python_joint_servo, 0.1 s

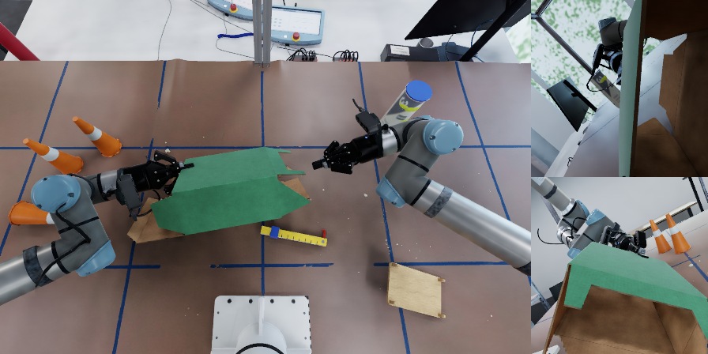R joints 45 -66 86 -150 221 -122, 467 -165 145, -25 94 -22, 88 12 -46, 1. L joints -34 -102 -101 -11 -262 -157, 470 199 137, 32 -93 -18, -71 -11 -69, 4. Camera 188 -8 796, 35 -1 -94, -2 -100 1
right.servo_j([0.793, -1.147, 1.509, -2.624, 3.863, -2.124])
right.gripper.move(0.001)
left.servo_j([-0.590, -1.772, -1.764, -0.186, -4.571, -2.734])
left.gripper.move(0.004)

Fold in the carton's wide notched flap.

right.servo_j([0.814, -1.145, 1.543, -2.573, 3.850, -1.541])
right.gripper.move(0.000)
left.gripper.move(0.000)
